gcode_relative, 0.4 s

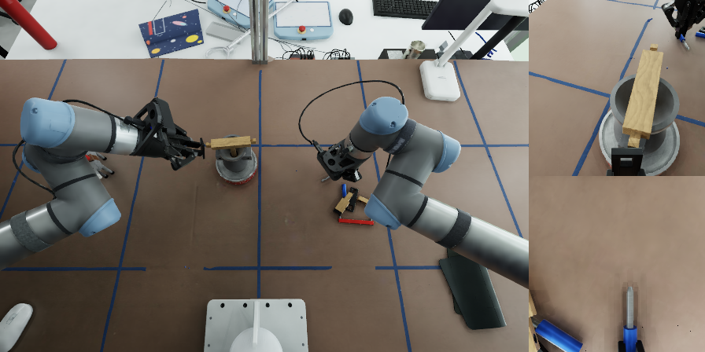R 492 -260 15, 0 1 -100, 87 49 0, 12. L 512 161 148, 24 -56 -79, -94 -34 -5, 23. Camera 227 -15 696, 35 -1 -94, -1 -100 1

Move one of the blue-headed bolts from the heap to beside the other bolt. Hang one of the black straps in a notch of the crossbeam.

T1 G91 G1 X0.2 Y-0.2 Z0.3 A0.0 B0.0 C0.0 S0.2
T2 G91 G1 X-4.3 Y-0.7 Z-0.2 A-0.3 B-0.1 C3.0 S0.0
